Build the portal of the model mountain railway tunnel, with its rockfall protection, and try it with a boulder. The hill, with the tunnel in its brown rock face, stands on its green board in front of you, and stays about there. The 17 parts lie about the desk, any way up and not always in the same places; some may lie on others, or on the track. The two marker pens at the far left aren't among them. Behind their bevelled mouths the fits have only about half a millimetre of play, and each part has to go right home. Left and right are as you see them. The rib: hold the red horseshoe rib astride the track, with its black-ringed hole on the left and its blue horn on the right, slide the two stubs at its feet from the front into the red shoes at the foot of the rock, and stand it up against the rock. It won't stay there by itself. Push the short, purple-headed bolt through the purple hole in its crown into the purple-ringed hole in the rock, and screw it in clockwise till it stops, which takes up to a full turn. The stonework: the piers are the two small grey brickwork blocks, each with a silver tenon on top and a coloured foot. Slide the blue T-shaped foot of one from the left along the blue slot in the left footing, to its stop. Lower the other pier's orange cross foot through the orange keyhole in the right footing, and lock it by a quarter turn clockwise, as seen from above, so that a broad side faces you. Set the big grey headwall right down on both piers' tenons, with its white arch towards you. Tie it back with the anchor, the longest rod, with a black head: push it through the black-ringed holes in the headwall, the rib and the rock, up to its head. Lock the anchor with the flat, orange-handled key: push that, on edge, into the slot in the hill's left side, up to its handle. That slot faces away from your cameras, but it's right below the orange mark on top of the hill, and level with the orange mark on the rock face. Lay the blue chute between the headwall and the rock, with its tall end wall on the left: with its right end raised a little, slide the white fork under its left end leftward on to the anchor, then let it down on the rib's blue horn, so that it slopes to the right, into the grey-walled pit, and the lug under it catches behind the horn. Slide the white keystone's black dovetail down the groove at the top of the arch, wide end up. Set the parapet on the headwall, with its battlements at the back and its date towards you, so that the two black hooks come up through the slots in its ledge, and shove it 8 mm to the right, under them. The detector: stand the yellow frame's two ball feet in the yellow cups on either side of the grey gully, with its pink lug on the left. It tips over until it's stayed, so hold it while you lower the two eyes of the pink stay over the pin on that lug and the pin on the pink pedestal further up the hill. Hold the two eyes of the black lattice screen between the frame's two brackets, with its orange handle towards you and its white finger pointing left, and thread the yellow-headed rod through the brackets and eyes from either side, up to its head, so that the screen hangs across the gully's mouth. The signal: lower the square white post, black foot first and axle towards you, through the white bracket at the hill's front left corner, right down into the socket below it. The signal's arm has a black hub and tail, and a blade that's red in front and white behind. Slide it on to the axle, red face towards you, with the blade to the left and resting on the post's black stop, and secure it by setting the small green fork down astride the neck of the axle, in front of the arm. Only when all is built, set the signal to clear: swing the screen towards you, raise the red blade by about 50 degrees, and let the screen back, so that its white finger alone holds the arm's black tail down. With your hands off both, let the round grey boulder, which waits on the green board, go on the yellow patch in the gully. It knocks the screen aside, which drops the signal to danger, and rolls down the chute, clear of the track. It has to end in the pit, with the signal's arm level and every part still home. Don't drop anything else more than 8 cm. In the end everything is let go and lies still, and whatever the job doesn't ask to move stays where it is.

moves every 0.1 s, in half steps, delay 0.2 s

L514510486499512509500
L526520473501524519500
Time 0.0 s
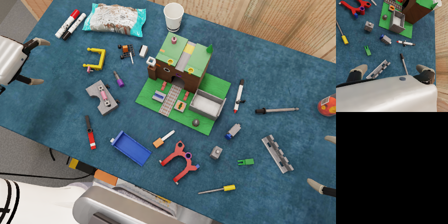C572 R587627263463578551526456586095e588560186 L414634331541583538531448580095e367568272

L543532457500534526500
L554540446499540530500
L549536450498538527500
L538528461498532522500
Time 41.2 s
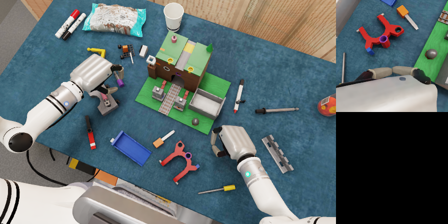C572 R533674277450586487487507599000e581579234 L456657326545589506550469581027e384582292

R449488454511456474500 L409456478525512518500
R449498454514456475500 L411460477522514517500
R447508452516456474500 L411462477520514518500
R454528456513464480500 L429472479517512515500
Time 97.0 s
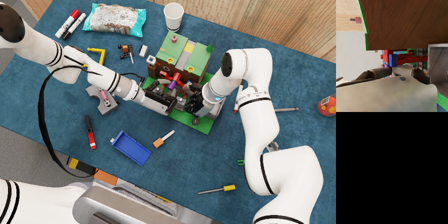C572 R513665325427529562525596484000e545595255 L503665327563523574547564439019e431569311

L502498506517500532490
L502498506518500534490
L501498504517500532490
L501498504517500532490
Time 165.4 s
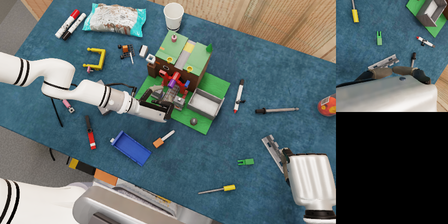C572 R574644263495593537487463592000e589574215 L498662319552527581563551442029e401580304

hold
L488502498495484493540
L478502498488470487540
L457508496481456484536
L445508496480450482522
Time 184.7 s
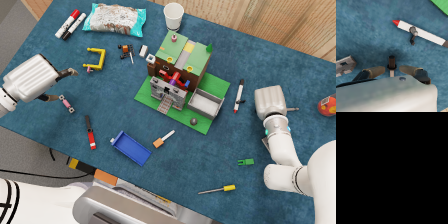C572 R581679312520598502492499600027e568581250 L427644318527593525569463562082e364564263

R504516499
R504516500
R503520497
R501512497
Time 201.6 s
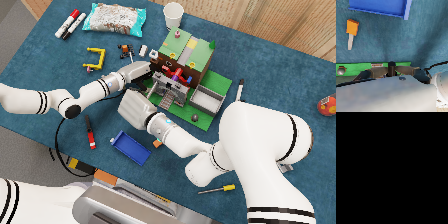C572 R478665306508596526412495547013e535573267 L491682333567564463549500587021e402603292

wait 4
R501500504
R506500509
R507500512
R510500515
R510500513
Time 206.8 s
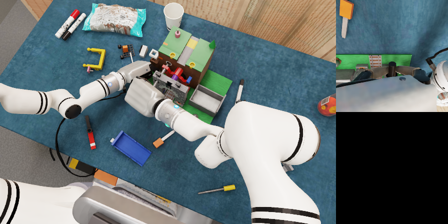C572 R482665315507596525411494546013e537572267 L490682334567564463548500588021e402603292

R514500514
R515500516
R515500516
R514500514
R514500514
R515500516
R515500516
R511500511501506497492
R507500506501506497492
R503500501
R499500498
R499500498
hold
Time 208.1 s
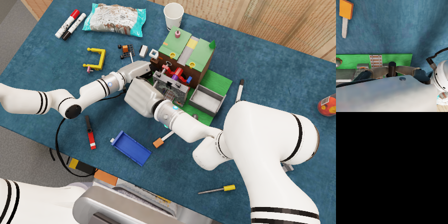C572 R482665314508596526412495548013e536572267 L490682334567564463548500587021e402603292

hold
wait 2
R499502498502500499492
R499504498504500499492
R500502500
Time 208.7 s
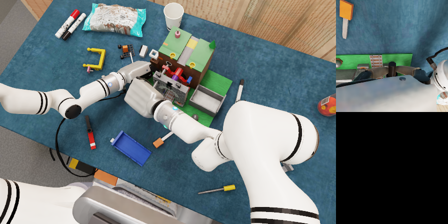C572 R482665314509596527413495548013e536572267 L490682333567564463549500587021e402603292

R503502501504500499492
R505502507
R506502510
R507502508
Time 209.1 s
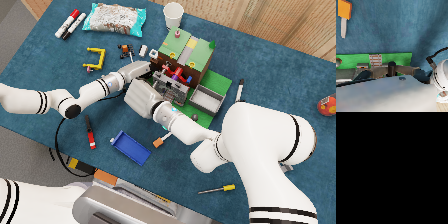C572 R482666314509596528413494548013e536573267 L490682333567564463549500587021e402603292

R509502505
R509502505
R509502505
R509502505
R509502505
R509502505
R509502505
R509502505
R509502505
R509502505
R509502505
R509502505
R507502501
R503500497499500498492
R503500497
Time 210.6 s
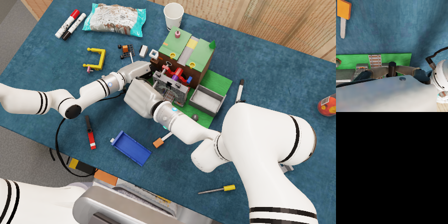C572 R482666314508596528412494548013e536573267 L490682333567564463549500587021e402603292

R502502495
R504502500
R507502506
R508502510
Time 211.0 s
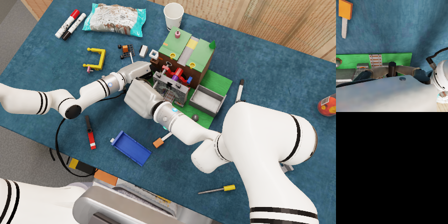C572 R482665314509596528413494548013e536573267 L491682333567564463549500587021e402603292

R512502513
R512500513
R511500511
R511500511
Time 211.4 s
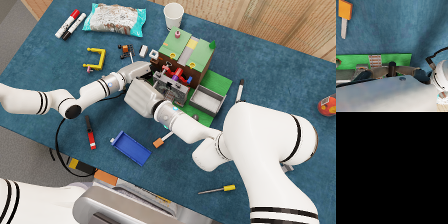C572 R482666314508596527412494547013e536573267 L491682333567564463549500587021e402603292

R511500511
R511500511
R511500511
R511500511
R511500511
R511500511
R511500511
R511500511
R511500511
R511500511
R509500507
R507500501
R504500499
R502500495
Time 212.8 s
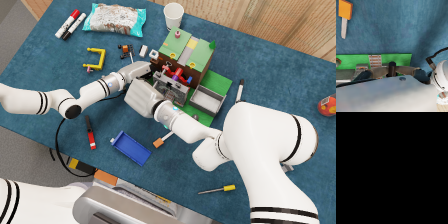C572 R482666314508596527412494547013e537573267 L491682333567564463549500587021e402603292

R501502497
hold
hold
hold
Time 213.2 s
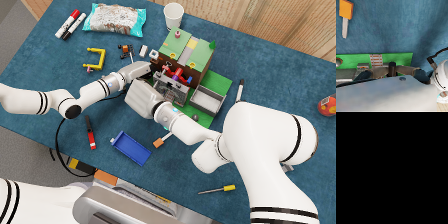C572 R482665314509596528412494548013e536573267 L491682333567564463549500587021e402603292

L499500496
L498500494
L495500493
L496500491
L497500493
R504500500 L498500494
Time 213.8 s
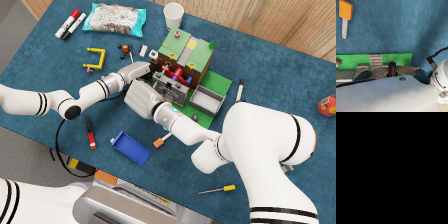C572 R482666314509596528412494548013e536573267 L490682333567564463548500588021e402603292

R505500502 L500500494
R505500502 L500500496
R505500502 L500500496
R505500502 L500500496
R503500503 L500500496
R503500503 L500500496
R503500503 L500500496
R503500503 L500500496
R503500503 L500500496
R503500503
R503500503
R500500500500500500492
R498500494498498501492
R498500494
R499500496
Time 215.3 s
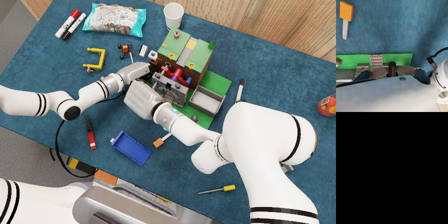C572 R482665313508596527412494548013e536573267 L490682332567564463548500588021e401603292

R499500496
R497500497
R497500497
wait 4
R497500499500500500515
R497500499500500500515
R499500498500500500511
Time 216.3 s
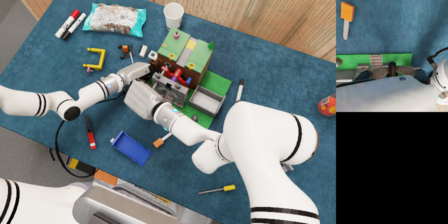C572 R482665313509596527412495547013e536572267 L490682332567564463548500588021e401603292

hold
hold
hold
hold
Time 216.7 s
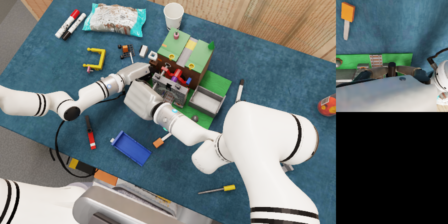C572 R482665313509596527412495547016e536572267 L490682332567564463549500587021e401603292

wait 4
R498500501500500500480
R498500501500500500480
R500500500500500500492
R500500500500500500492
R500500500500500500492
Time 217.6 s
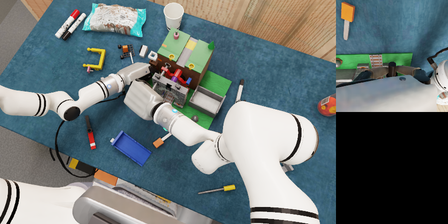C572 R482666313509596527412495547013e536572267 L490682332567564463549500587021e401603292

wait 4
R501498502
R501498502496500501492
R501498504
R502500506
R501500504
hold
hold
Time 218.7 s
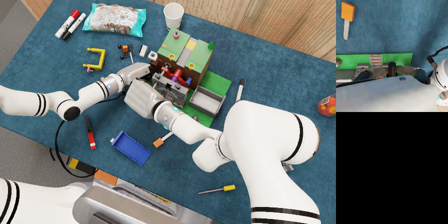C572 R482665314508596526412495548013e537572267 L490682332567564463549500587021e401603292

hold
hold
hold
hold
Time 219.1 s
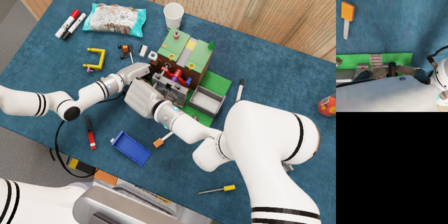C572 R482665314508596525412495548013e537572267 L490682332567564463549500587021e401603292

R501500502502500499492
hold
hold
hold
R503498501501498502492
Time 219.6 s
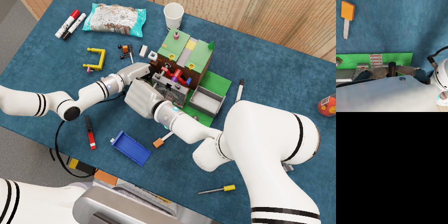C572 R482665314508596526412495547013e537572267 L490682332567564463549500587021e401603292

R503498501499498503492
R500498500498500501492
R498498501
R498498501498502501492
R498500501
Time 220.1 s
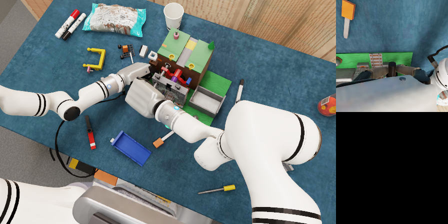C572 R482665314508596525412495547013e537572267 L490682332567564463549500587021e401603292

R498502501500502500492
R498502501504502499492
R500502500
R499502498503498501492
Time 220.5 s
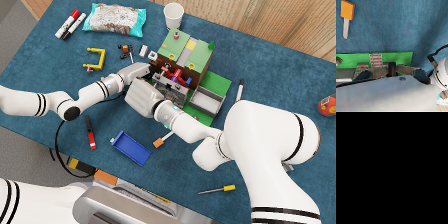C572 R482665314509596527412495548013e537572267 L490682332567564463549500587021e401603292

R501500497
R501498497498496501492
R501498497494496502492
R500498500
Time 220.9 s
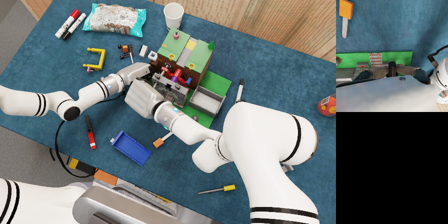C572 R482665314508596527412494547013e537572267 L490682332567564463549500587021e401603292

R498500501500502500492
hold
hold
hold
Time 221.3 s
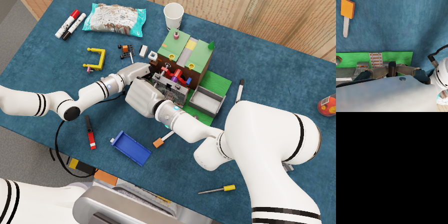C572 R483665314508596526412495547013e537572267 L490682332567564463549500587021e401603292

hold
R503500503
R509502507500498500492
R509502505
R510502509
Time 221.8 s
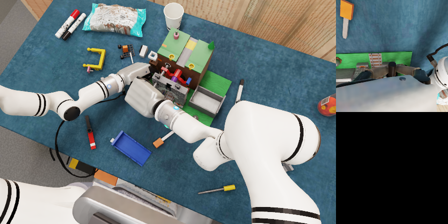C572 R483665315507596526412494547013e537572267 L490682332567564463549500587021e401603292

R509502512
R510500515
R507500508
R506500504
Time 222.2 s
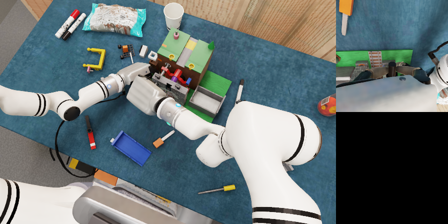C572 R484665316507596526412494547013e537572267 L490682332567564463549500587021e401603292

R505500502
R505500502
R503500503
R503500503
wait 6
R504502505
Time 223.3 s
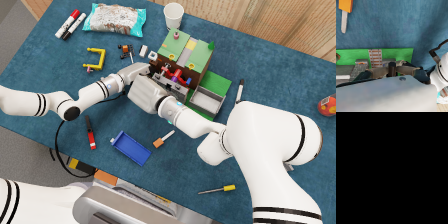C572 R484665317508596526412494547013e537572267 L490682332567564463549500587021e401603292

R506502510
R506502509
R505502507
R506502509
R506502510
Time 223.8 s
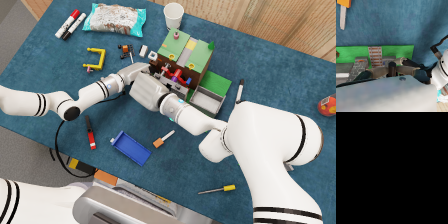C572 R486665319508596526412494547013e538572266 L490682332567564463549500587021e401603292

R502502506
hold
R497502497
R497502497
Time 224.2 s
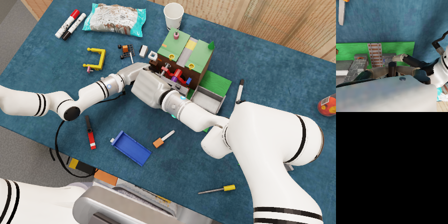C572 R487665321508596526412494547013e538572266 L490682332567564463549500587021e401603292

R497502497
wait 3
R501502504
R504502509
R507500512
R510500513
R510500515
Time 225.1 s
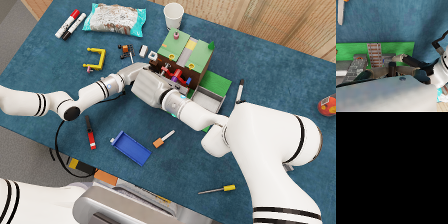C572 R487665322507596525412494546013e538573266 L490682332567564463549500587021e401603292

R511500517
R514500518
R514500518
R510500513
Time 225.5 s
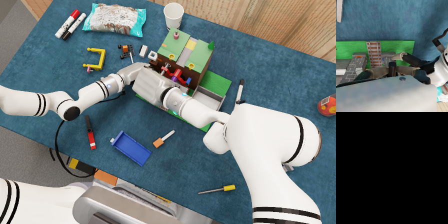C572 R488665324507596526412494546013e538573266 L490682332567564463549500587021e401603292

R507498508
R507498508
R507500506
R507500506
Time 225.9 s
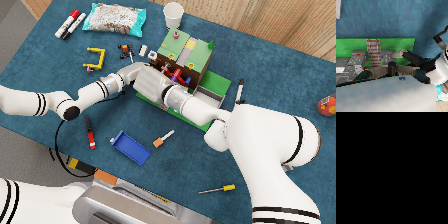C572 R488665325507596526412494546013e538573266 L490682332567564463549500587021e401603292

R507500506
R507500506
R507500506
R507498506
R507498506
R507500506
R507500506
R507500506
R504500505
R504500505
R506500504
R506500504
R503500503
R503500503
R503500503
R503500503
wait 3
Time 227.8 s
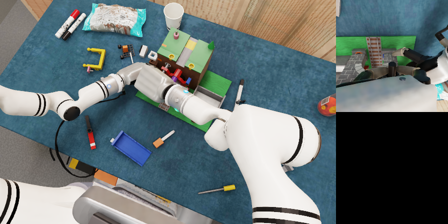C572 R489665325508596526412494547013e538574266 L490682332567564463549500587021e401603292

R501500502
R502500506
R502500506
R502500506
R504500505
R504500505
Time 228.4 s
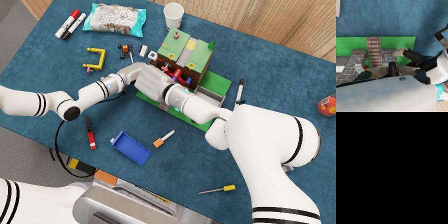C572 R489665325507596526412494547013e538574266 L490682332567564463549500587021e401603292

R504500505
R504500505
R504500505
R504500505
R504500505
R504500505
R504500505
R504500505
R504500505
R504500505501500497519
R504500505501500497519
R504500505502500499513
R496498500
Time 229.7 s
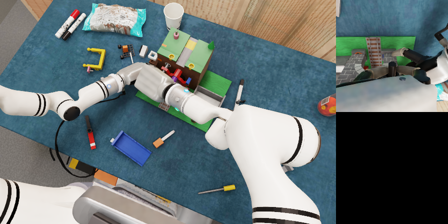C572 R490666326508596526412495547018e538574266 L490682332567564463549500587021e401603292

R497500497
R497500497
R494478491
R494454485
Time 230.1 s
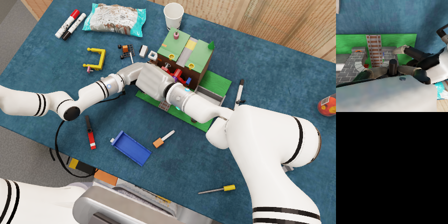C572 R490665326508596526412494547019e538572266 L490682332567564463549500587021e401603292

R509434484502506506500
R527432476501512508500
R564442460501520514500
R594448450503526518500
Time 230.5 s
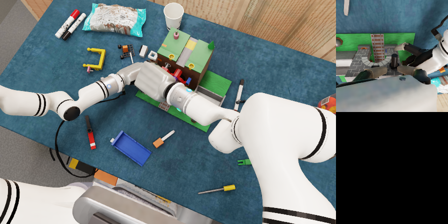C572 R492655322507596527413493549019e544564266 L490682332567564463549500587021e401603292

R612468440501528519500
R612476440503526518500
R611486434502526516500
R611490434502526516500
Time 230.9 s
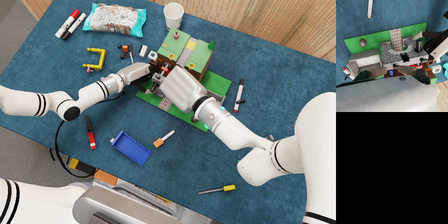C572 R513647310500596528425481564019e559561259 L490682332567564463549500587021e401603292

R607494429501526514500e581524429
R609496428501528514500e577524422
R606496425501528514500
R605498424503528512500
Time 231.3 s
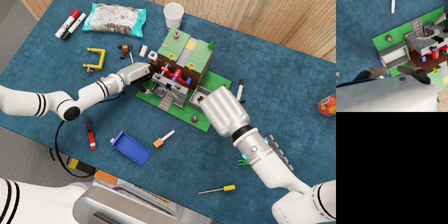C572 R535646296495595530442473576019e575565246 L490682332567564463549500587021e401603292

R604498422504530511500
R604498420504532511500
R598496418503532512500
R596494416504534511500
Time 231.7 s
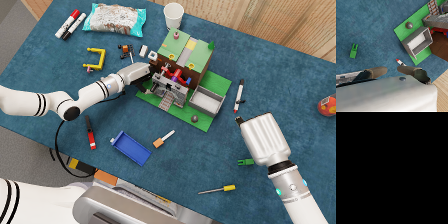C572 R557645280493594533462467586019e585570230 L490682332567564463549500587021e401603292

R579492428504532509500
R560492439502528506500
R530492468503516503500e507498454
R511498489e505496474
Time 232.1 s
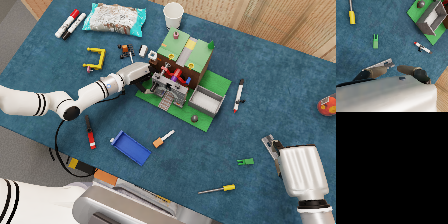C572 R573644265494593537485463592019e589573216 L490682332567564463549500587021e401603292

hold
hold
hold
hold
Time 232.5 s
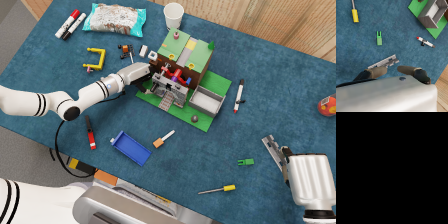C572 R574644264495593537487462592019e589573212 L490682332567564463549500587021e401603291

L498500494500498500490
L497500488500496500490
L496500484500494500490
L496500484500492500490
L495500487497492499490
L494500490497494499490
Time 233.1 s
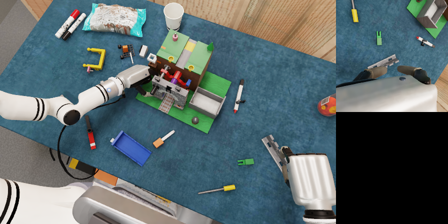C572 R574644264495593537487462592019e589573212 L490682329568565465546499589021e399604289

L495500493
L495500493500494500490
L494500491500494500490
L495500493
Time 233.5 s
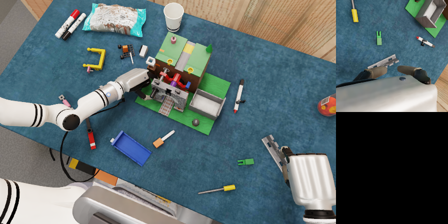C572 R574644264495593537487462592019e589573212 L489682326569565467544500590021e397605287

L496500500
L496500501
L497500503
L497500503
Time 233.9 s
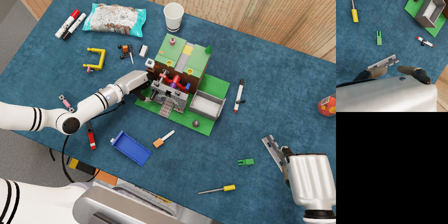C572 R574644264495593537487462592019e589573212 L489682325569564467542500591021e396606285

L497500503
L497500503
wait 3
L498500501500498500519
L498500501500498500519
L499500503500500500514
L501500502500500500505
hold
hold
